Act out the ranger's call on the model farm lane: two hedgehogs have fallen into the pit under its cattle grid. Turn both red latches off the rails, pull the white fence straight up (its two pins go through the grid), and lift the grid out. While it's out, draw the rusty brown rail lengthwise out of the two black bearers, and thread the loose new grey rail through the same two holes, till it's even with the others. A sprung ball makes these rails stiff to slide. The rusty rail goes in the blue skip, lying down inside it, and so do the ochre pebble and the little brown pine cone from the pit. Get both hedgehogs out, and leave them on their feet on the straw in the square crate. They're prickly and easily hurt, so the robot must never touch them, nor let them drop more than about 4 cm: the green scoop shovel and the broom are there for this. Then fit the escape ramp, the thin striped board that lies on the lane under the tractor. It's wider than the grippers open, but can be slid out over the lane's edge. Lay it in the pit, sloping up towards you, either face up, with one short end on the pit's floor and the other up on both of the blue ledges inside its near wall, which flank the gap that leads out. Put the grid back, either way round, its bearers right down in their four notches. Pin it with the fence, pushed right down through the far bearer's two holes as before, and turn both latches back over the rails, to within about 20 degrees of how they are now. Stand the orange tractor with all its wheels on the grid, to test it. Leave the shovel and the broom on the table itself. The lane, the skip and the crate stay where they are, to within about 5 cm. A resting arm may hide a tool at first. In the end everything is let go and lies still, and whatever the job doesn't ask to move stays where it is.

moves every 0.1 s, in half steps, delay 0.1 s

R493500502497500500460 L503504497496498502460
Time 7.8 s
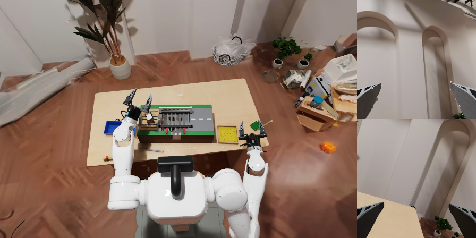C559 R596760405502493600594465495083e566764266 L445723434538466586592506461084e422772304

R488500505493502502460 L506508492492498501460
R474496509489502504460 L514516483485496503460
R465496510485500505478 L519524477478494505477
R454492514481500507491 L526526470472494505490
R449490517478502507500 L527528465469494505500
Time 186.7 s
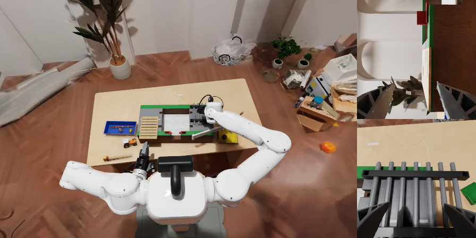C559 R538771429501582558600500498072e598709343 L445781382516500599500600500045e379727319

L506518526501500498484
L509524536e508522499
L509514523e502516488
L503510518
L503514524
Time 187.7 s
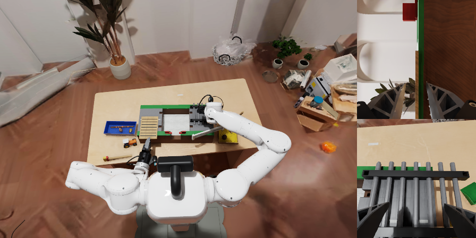C559 R538771429501582558600500498072e598709343 L447786394517500599500600500023e382731320

L502504513
L505502510
L507498511
L505500512
L505498510
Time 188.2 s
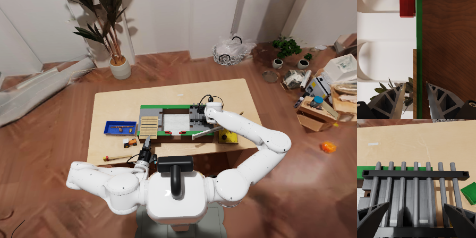C559 R538771429501582558600500498072e598709343 L447787396517500599500600500023e382732321

L503500503
L504500501
L504500501
L504500501
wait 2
L502500501500500500477
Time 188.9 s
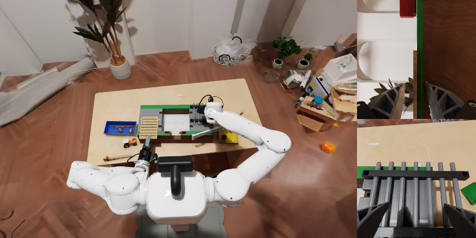C559 R538771429501582558600500498072e598709343 L448787397517500599500600500023e382732321

L500500500500500500477
L500500500500500500490
hold
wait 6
L500492500
L500486500
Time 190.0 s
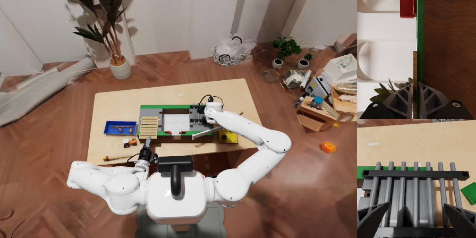C559 R538771429501582558600500498072e598709343 L448787397517500599501600500004e382732321

L510474503497502500497
L521468510494504500497
L540462521492508501497
L553464527489510501497
L543468521492508501497
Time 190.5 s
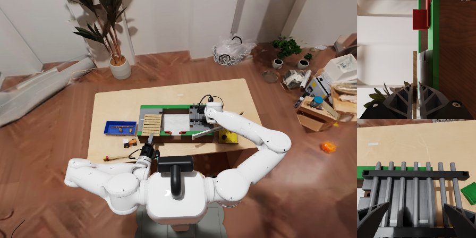C559 R538771429501582558600500498072e598709343 L454781400520507598500600493004e382728323

L550476519493506499497
L561482521489506501497
L573476525490508499497
L544480516496504499497e513504519
L545484509497500500497
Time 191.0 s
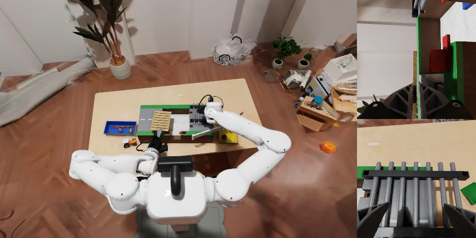C559 R538771429501582558600500498072e598709343 L467777406525516595498599483004e386725332

L559490508494496500497
L577482508494498498497
L577486508498492499497
L580490511500490506497e634444630
L564492508502492507497e606468588
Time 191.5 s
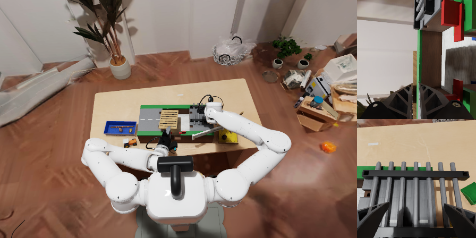C559 R538771429501582558600500498072e598709343 L480775407521522595502597478004e398725346

L555504510503496505497e581496553
L543518511503498503497
L517540511
L509546511
L499552510
